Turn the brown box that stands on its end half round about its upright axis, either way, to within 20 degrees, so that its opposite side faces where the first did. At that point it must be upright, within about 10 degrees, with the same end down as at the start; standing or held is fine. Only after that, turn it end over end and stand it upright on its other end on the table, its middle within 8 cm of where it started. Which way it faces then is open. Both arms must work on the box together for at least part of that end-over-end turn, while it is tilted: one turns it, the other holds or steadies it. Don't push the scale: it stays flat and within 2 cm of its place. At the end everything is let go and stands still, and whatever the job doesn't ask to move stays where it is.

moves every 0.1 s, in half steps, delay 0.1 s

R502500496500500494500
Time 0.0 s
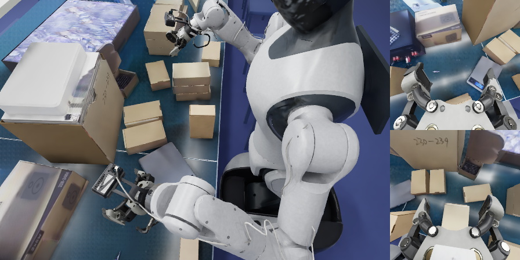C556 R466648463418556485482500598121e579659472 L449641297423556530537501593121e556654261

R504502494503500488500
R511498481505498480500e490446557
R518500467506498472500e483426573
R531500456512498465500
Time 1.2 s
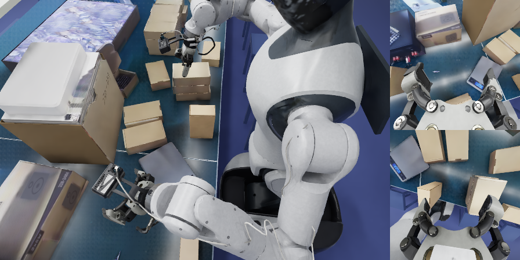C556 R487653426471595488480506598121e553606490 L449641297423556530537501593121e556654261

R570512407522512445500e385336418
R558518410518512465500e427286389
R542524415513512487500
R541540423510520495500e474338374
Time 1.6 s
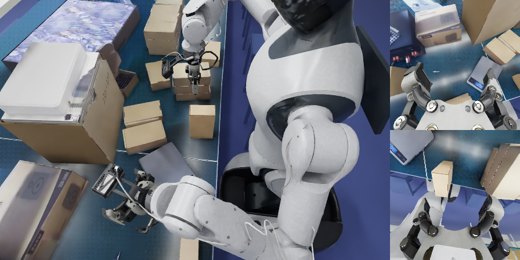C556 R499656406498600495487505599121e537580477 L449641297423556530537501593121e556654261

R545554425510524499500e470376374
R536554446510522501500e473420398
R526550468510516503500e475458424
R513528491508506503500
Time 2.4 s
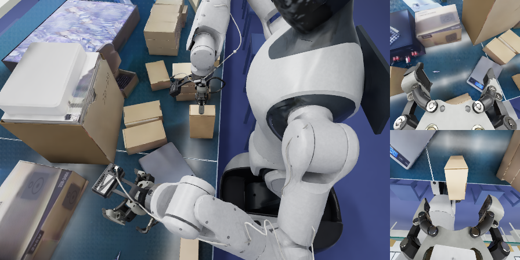C556 R506666395498600500501500600121e530565459 L449641297423556530537501593121e556654261

R504538502500498498500
R506576502
R510592503500498498491
R510588501500498498491e464526466
R508556501500500496460e481498461
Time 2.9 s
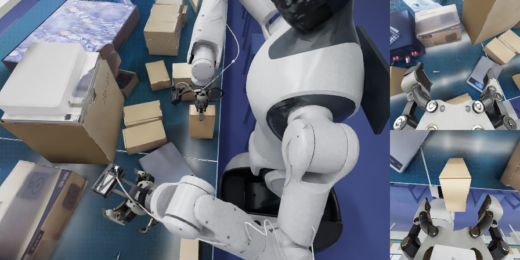C556 R507682395498600499499501600114e526569457 L449641297423556530537501593121e556654261

R502526504502500498460
R496506500502500502460
R498502500500500500460e501490490
R500500500500500500460e503490492
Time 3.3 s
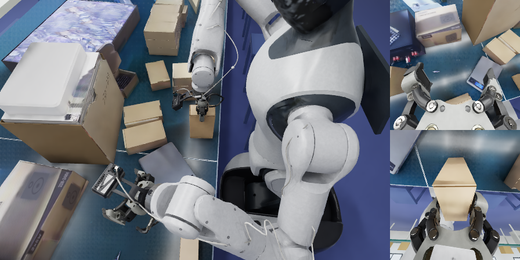C556 R507685395499600500499500600062e523569453 L449641297423556530537501593121e556654261

R500500500500500500460
R500500500500500500460
R494472500500500500460
R490446499
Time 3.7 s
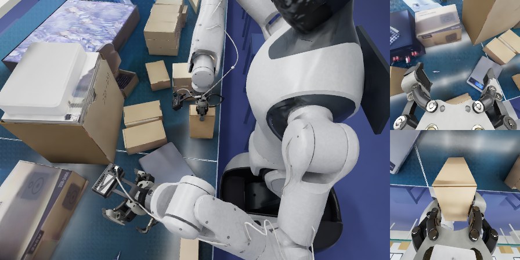C556 R508684395500600500500500600062e525566451 L449641297423556530537501593121e557654260

R468422492e541436485 Le510476471
R457410489e544430473 Le515470463
R446426492500484506490 L502506498
R450448493500468504490
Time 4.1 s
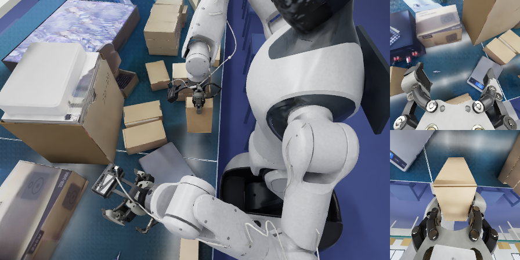C556 R501669394499600500494500600062e531557448 L449641296423557530537501593121e558651256

R466474494500448502490e508480472 Le510476475
R474490494500432502490e501490478 Le512470469
R490498501502418500490
R496500500500408500490
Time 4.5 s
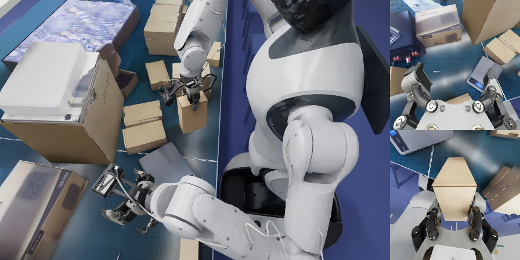C556 R496666392499600499446501584062e532554445 L449642296423557530537501593121e559649254

R502500502502404500490 L507502518510504495500
R500498502502402502490e493516522 L516506535519506487500e501484484
R502498500500402500490e488526533 L519510545527508484500e499486488
R504500494496402496490 L523510552529512482500
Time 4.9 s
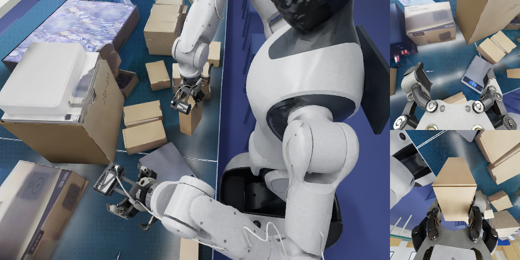C556 R496666393499600499403499525062e531556447 L452642303429557541541487590121e558649254

R502498498498402498490 L524514558534512478500
R500498496498400500490 L522510562538512476500
R502498496498400500490e481552549 L522510562540512475500e494500502
R504500496498402498490e476572559 L522510560540512475500e496496498
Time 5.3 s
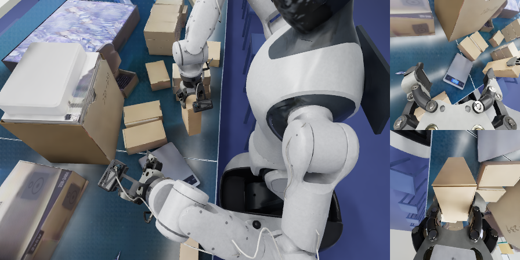C556 R496666394500600501414500450062e529560452 L457644317444554563545456577121e557651256

R507502492496406496490 L520514553536514474500
R507500492496410498490 L518512553538512474500
R504496506504408500490 L515506547536510476500
R505496512506400500490e512470477 L513506541534510478500e496502504
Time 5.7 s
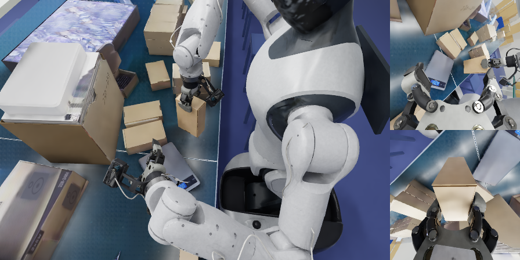C556 R496666391500600496454496411062e528563454 L462646328461543581542430557121e556653259

R509498515508408499490e511476481 L508506533529508482500e496496496
R509498515508416497490 L506510524521508483500
R507498517508446497490 L501506512511504489500
R503498510504480498490e509482485
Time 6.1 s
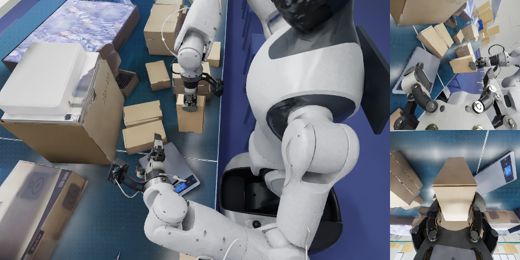C556 R497666393502600499500499400062e530560451 L464647334471533590537417542121e554654261

R498498504e507488490 L498500496
R498498502 L498500496
L498500496
L498502496
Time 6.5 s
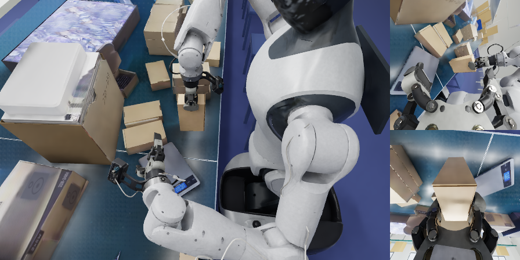C556 R497666394502600500501500400062e531558450 L464647334470533590537417542121e554654261

hold
hold
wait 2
R500484504494500502490 L502500504506500498500
R499468508486502503490 L504500506510502495500
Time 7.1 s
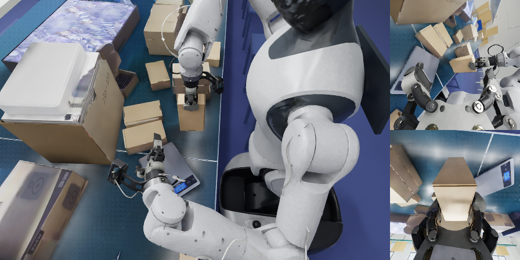C556 R497665393501600498501498400062e533557453 L464647334470532590536416541121e554654261

R497446514472506504490 L507504511519506489500
R495434518462508505490e577484577 L509504517525510486500e494500502
R489424521453510507490e588500592 L508504523529512480500e490500503
R484418527451512507490 L508506523530512478500
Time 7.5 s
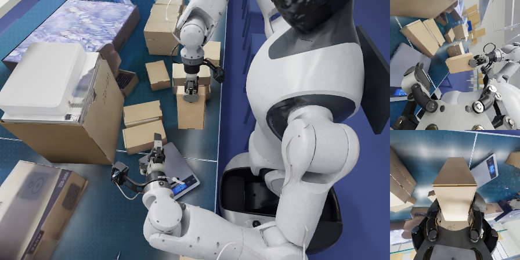C556 R496653396498596473498473404062e544558466 L466647336479519596528407524121e554656263

R476424522447512506490 L508502529533512480500
R471432516445512508490 L508502533535512480500
R463444514445512508490 L506500534536514478500e483510521
R457450511445512506490 L506500536534514478500e481506517
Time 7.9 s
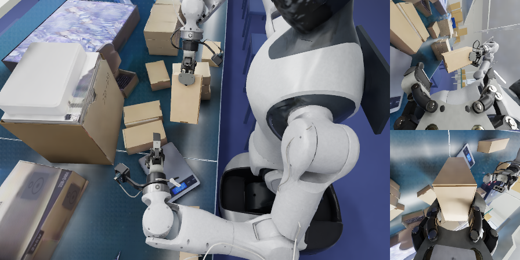C556 R491639398489579440494439421062e557567483 L467647342489495599514401497121e551659269

R451462507446512504490 L504504536532512478500
R448472504446512504490e506574536 L503500540534512478500
R450484503454510505490e492564524 L501500538531512482500
R454490499460508503490 L500498534527510486500e478504523
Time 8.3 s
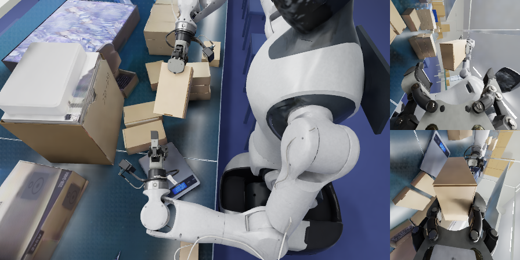C556 R481631398481551416494414449062e559579490 L468648349495474596497404474121e548661274

R466496498472506502490 L498498524519506489500e482496505
R474502498482506501490 L501502518511506493500
R486500499490502499490 L499500508504502498500
R494500500 L500498506
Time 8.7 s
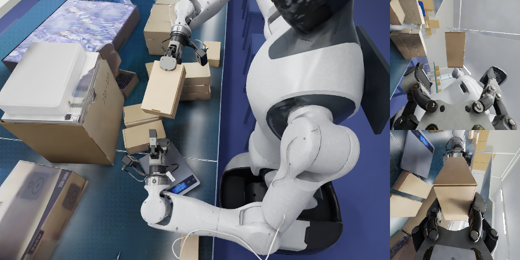C556 R475631397478538410493408463062e557584491 L468648352497465594490407465121e546662277

L500496502
L500496502
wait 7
L501484540
L503468578
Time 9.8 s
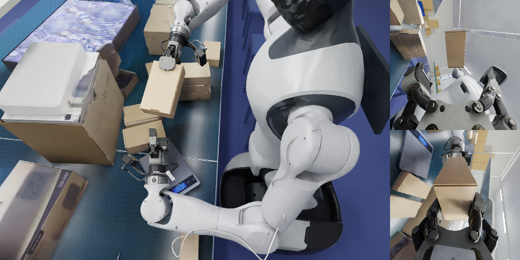C556 R475631397478537410493407463062e556584491 L467647355496465594491407465121e545662279

L506460593502504500492
L502464586502502500492
L502478552502502500460
L505490522500502500460
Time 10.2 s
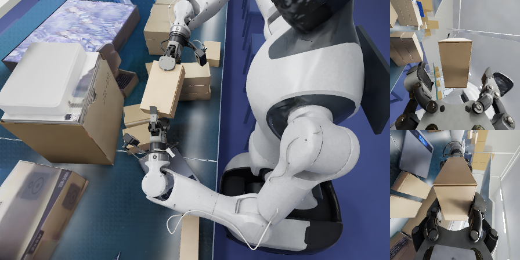C556 R475631397478537410493407463062e556584491 L468639372497464593491407464101e543664284

L500500504498500498460
L500500502500500500460
L500502500500500500460
R502504500 L500500500500500500460
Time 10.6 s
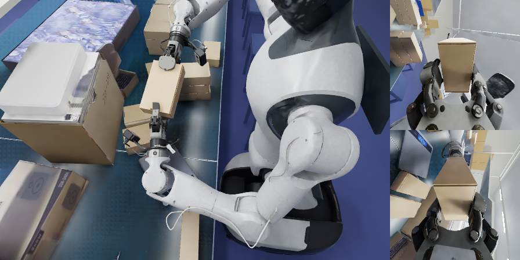C556 R475630397478537410493407464062e556584491 L467640372497465593491407465064e543664285

R502504500 L500500500500500500460
L500500500500500500460
R502506502492500503490 L500496498492500501490
R502512504482500505490 L500490496482500505490
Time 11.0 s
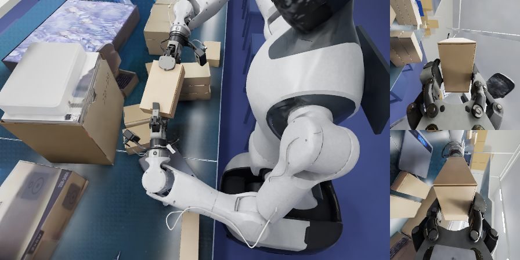C556 R475631397478535409494406465062e556586491 L467639372497467594491406466064e542663283

R502516504472502506490 L498482496471500508490
R502520504467502508490 L498480496465500510490
R502522504465500508490 L500478496465502510490
R502524504463500508490 L502478498465502510490
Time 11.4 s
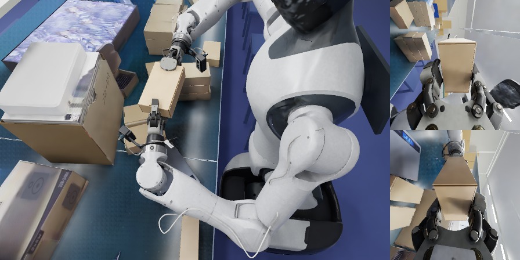C556 R475633398476512404500401488062e555593492 L467636371499489599497401489064e538658276

R502524500463500508490 L502478498465500510490
R500522498465500508490 L500478498465500510490
R498520498467500508540 L500478500467500510490
R498520496469500508540e469562486 L500478502467500510490
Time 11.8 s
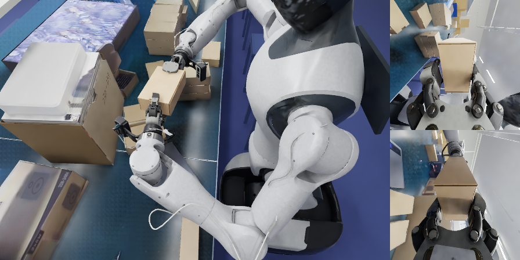C556 R475636398476485404507401514068e549601491 L467632372499514599503401514064e532651271

R498520496478500505540e481558491 L500484502475500508490
R500518498484500501533 L500482502485500507490
R508518531492500501519 L512492507485504509490
R516524563498500500509 L523492512483510513490
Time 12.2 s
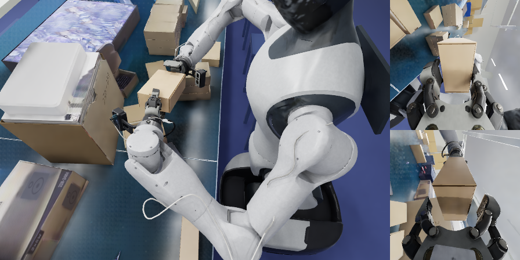C556 R476639399478473406509404526119e549609490 L468630373498529596508405529064e526645268

R516512589510502497500e568508531 L535492516477514516490
R519494598520502495500e588494536 L537494519473516520490
R515476599520506497500 L544498525468520526490
R518476591520504497500 L546504529464520528490
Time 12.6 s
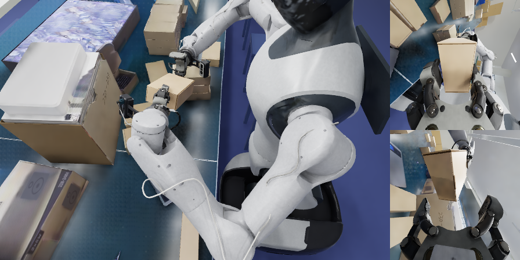C556 R481641417477485404505401515120e560609495 L476630377504548588525415545064e519638269

R515476573522502497500 L548510531464522528490
R510476559522504497500 L546516531464522528490
R505472542522502497500 L544524531464522526490
R504474530522502497500 L544530533464524528490
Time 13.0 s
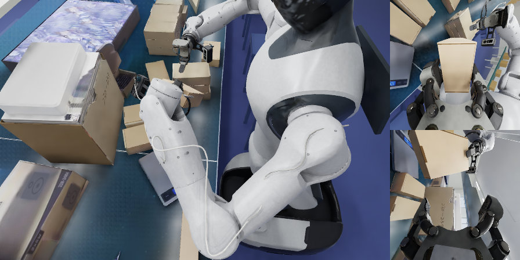C556 R484638429477502403501400497120e571606497 L486635383505570571548436560064e509627273

R501480516512500501500 L540540533464522528490e453428537
R500488506 L540546531464522526490e455422543
L534556526462522528490
L534562528462522528490
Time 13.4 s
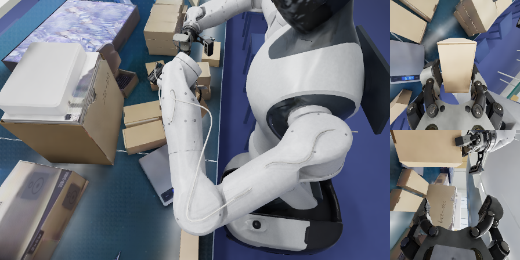C556 R484635431477507403501400492120e574605498 L494645389499587549568464564064e501614283

L532570530462522526490
L528578528464522526490e474438586
L523588522470518522490e485452577
L517594515473514520490
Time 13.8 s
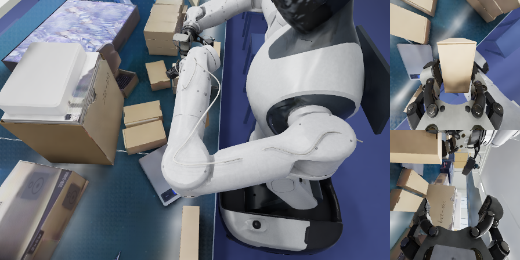C556 R484635431477507403501400492120e574605498 L501662395489596527581493558064e496606297

L509586509485506511490
L506572504
L498554498
L500540498
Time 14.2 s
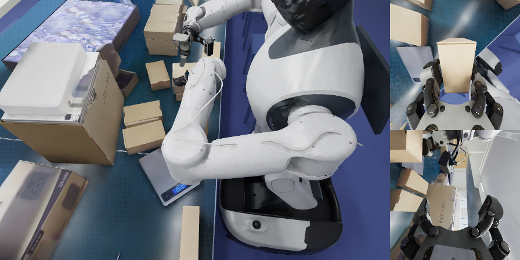C556 R484635431477507403501400492120e574605498 L502677396485597521583501556064e495608304

L500518502
L500506500
hold
hold
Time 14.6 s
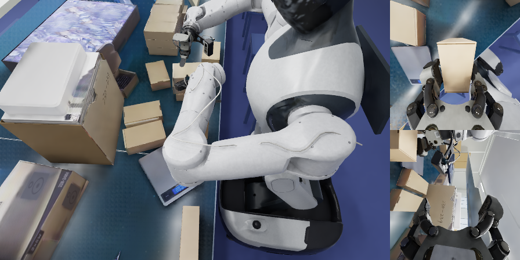C556 R484635431477507403501400492120e574605498 L502680396485597521583501556064e496610304

L498504502
L498510502
L498510500
L500510500
L500512502
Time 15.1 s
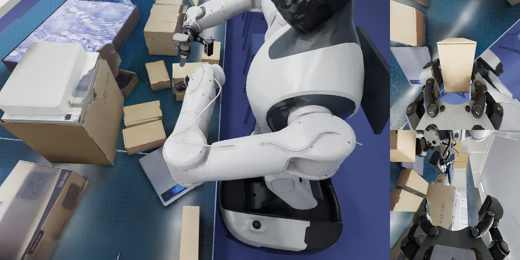C556 R484635431477507403501400492120e574605498 L502681396485596522583501556064e496611304

L500512502
L500500500
hold
L500500500
L500498498
hold
L500498498500500500540
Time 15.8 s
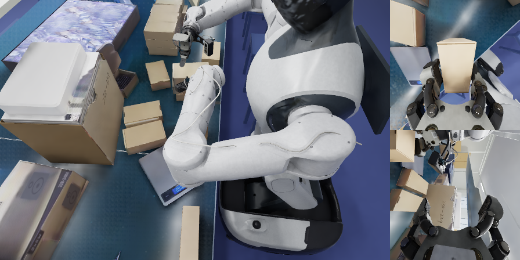C556 R484635431477507403501400492120e574605498 L502682396485596522583501556064e496611304

L500496498500500500540
L500490498500500500540
L500484498500500500532
L502458494500500500518
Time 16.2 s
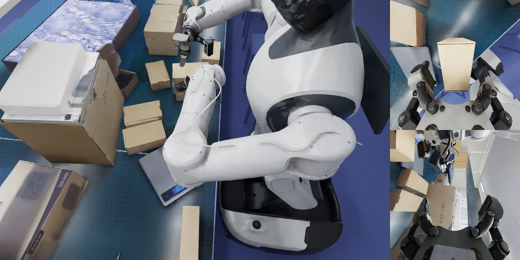C556 R484635431477507403501400492120e574605498 L502680396485596522583501555112e496609304

L503432492500498500509
L500418494
L501420492
L500440494e499444492
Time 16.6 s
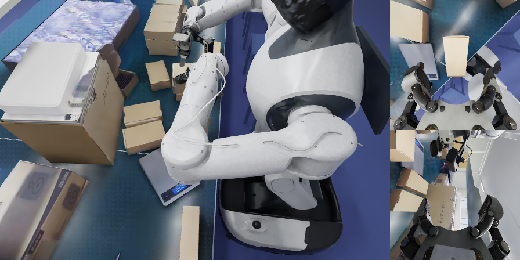C556 R484635431477507403501400492120e574605498 L503666394485597521583501556120e495602303

L500458496e500450494
L496480496
L496494498
hold
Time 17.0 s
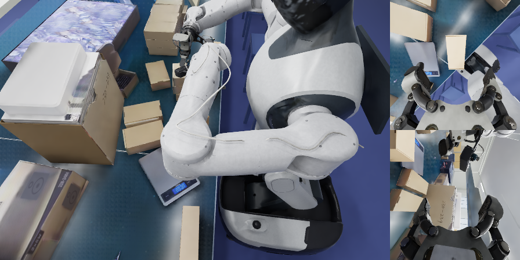C556 R484635431477507403501400492120e574605498 L504660394484596522583501556120e495596302

hold
hold
hold
hold
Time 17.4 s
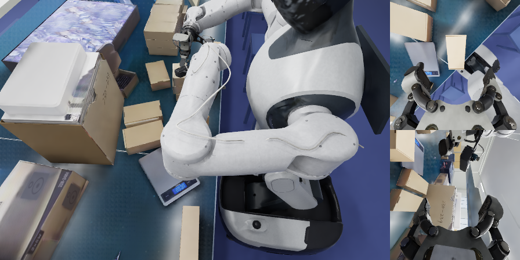C556 R484635431477507403501400492120e574605498 L504660394485596522583501556120e495596302

hold
hold
hold
hold
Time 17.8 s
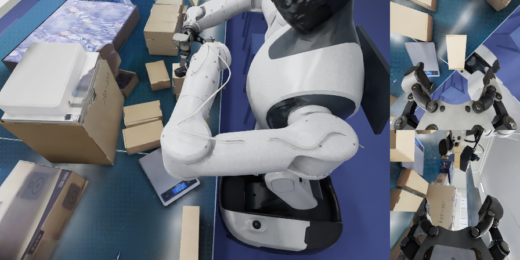C556 R484635431477507403501400492120e574605498 L503660394485596522583501556120e495596302

hold
hold
hold
hold
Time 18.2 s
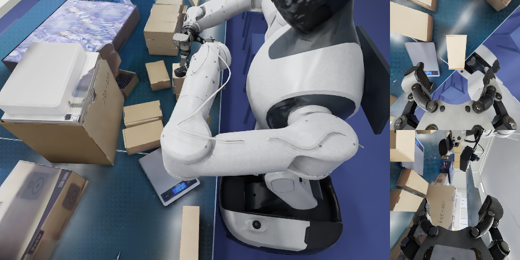C556 R484635431477507403501400492120e574605498 L503660394485596522583501556120e495596302

done
